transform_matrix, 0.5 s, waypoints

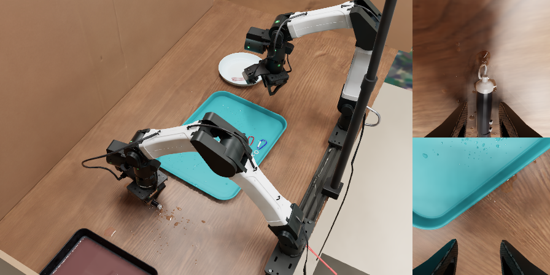R 274 -215 105, 2 -1 -100, 73 -69 2, 39. L 419 301 14, -2 0 -100, -20 -98 0, 28. Camera -74 849 1120, 32 -57 -76, -87 -49 0
right matrix: 0.685 0.728 0.023 0.274 0.728 -0.685 -0.008 -0.215 0.011 0.022 -1.000 0.105; gripper: 0.039
left matrix: 0.980 -0.200 -0.018 0.419 -0.200 -0.980 0.003 0.301 -0.018 0.000 -1.000 0.014; gripper: 0.028

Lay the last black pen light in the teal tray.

right matrix: 0.736 0.677 0.017 0.282 0.677 -0.736 -0.006 -0.237 0.008 0.016 -1.000 0.104; gripper: 0.040
left matrix: 0.980 -0.199 -0.018 0.419 -0.199 -0.980 0.003 0.301 -0.018 0.000 -1.000 0.014
